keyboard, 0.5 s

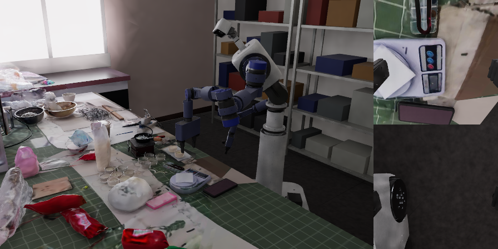R 315 1106 2440, -23 97 6, 18 -2 98, 82. L 8 702 1577, 0 100 -1, 64 0 77, 82. Base. Head 26 61. Camera 839, 0 34 94, 100 0 0

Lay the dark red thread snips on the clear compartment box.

esc
